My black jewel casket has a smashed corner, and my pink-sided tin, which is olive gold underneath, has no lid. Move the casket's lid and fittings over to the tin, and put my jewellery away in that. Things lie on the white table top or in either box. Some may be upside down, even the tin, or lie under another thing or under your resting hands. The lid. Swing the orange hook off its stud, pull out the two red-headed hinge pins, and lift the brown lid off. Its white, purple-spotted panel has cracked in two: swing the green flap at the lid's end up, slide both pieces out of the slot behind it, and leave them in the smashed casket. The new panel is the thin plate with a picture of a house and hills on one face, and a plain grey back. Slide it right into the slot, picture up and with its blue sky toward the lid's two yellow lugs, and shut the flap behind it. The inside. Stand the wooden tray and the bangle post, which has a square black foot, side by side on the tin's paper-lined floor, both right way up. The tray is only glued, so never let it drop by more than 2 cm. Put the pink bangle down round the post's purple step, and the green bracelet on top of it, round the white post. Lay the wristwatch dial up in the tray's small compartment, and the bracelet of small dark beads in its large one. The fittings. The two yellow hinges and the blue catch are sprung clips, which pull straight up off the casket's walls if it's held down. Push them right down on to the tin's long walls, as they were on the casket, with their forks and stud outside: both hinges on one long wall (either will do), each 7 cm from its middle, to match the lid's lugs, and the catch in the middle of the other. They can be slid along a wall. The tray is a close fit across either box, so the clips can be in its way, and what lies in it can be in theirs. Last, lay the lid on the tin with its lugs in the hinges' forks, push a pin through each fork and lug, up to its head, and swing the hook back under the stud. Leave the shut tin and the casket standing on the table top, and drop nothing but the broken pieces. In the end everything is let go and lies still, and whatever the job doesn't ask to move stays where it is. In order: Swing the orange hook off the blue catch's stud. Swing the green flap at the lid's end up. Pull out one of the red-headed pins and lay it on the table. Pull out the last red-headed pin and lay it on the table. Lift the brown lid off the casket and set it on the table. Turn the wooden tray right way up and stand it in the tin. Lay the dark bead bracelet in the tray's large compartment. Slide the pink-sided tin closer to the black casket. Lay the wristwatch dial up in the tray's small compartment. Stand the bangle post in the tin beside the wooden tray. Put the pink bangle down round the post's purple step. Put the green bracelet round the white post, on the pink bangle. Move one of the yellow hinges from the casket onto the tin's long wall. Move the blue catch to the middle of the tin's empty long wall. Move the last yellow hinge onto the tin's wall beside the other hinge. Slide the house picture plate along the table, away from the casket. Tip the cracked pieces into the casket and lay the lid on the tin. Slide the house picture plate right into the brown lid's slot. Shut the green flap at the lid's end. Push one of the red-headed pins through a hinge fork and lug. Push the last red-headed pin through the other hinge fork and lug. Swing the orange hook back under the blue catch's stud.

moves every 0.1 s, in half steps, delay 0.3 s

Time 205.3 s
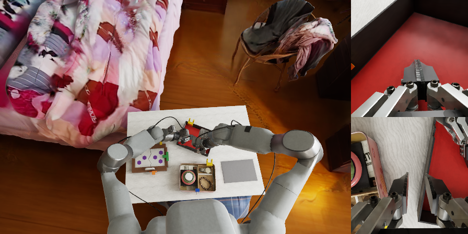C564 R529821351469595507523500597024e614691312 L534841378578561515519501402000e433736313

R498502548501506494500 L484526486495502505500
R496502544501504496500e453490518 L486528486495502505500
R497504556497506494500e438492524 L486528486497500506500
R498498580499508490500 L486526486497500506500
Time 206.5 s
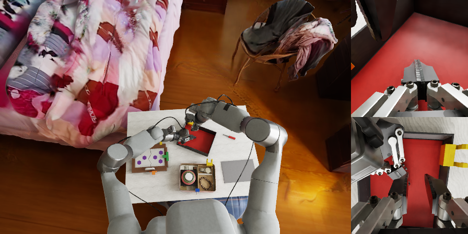C564 R526820385483598507534499594024e585690324 L534841378578561516519501402000e433736313

R500504528 L486526486497500506500
R499506520498502498500 L486528486497500506500
R502506516e473506505 L486526486495500505500
R502504514501502496500e475504503 L486526486495500505500
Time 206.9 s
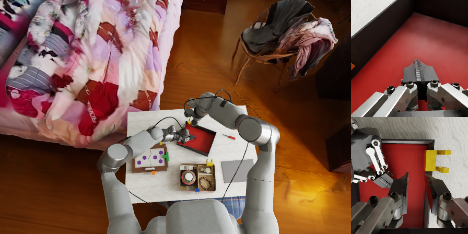C564 R526820392485599507537499593024e580693326 L534841378578561516519501402000e433736313

R502504512 L486526486497500506500
R498502512 L486526486497500506500
R499504510498502498500 L486528484495500505500
R501504510 L486528486495502505500
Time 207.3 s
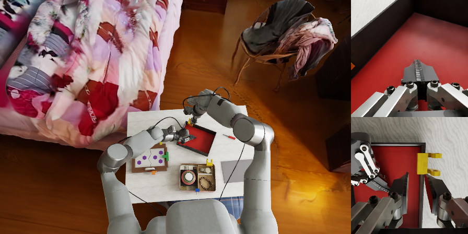C564 R526820395487599507538499593024e576695327 L534841378578561516519501402000e433736313

R499504506 L486526486495502505500
R502506500 L486526486497500506500
R501506496 L486526486497500506500
R501506496 L486526484497500506500
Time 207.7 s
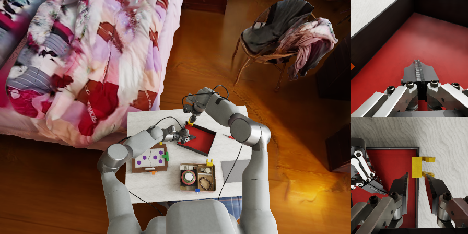C564 R525820397487599507539499592024e574696327 L534841378578561515519501402000e433736313

R501506496 L486526486497500506500
R501506496 L484528486495500507500
R501504496 L486526486495500507500
R501504496 L486526486495500505500
